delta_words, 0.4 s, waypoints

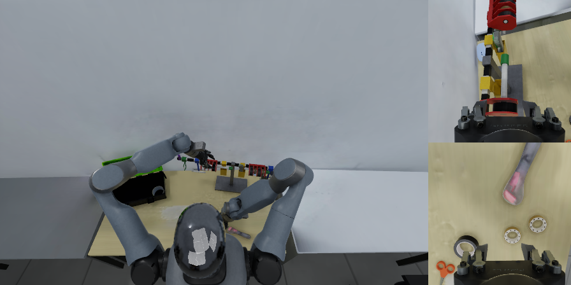R 0 1159 373, -28 96 6, 1 6 -100, 54. L -32 892 642, 51 85 16, -12 26 -96, 59. Camera 1242, -2 74 68, 100 3 0

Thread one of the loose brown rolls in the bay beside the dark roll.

R left 1 down 14 near 9 tipnear 2 tipright 1 open 2 L right 0 open 1
